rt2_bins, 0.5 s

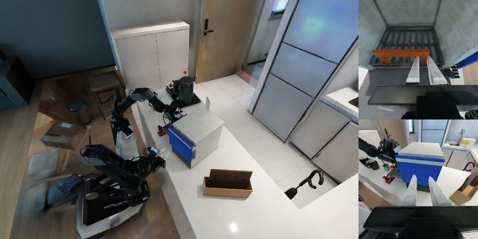R 223 -295 269, 86 51 -9, 51 -86 1, 30. L 416 -79 147, 29 -88 -37, -95 -32 0, 23. Camera 87 -825 1055, 27 66 -70, 93 -38 0

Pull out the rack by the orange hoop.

0 128 128 128 128 128 128 180 120 148 128 127 129 127 255
